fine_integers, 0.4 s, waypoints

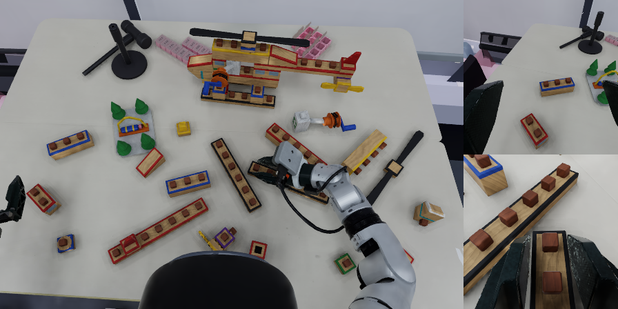R 337 -66 30, 33 83 -45, 93 -37 -2, 30. L 217 376 227, 94 23 -26, 24 -97 0, 82. Camera 63 -5 700, 42 1 -91, 1 -100 0
33691,-6561,3045,-18824,-12555,-11392,3018,21729,37574,22711,-23667,-2853,-18191,8180

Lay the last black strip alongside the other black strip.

33073,-7250,6188,-18838,-12579,-11386,3365,21748,37563,22730,-23769,-2716,-18135,8180
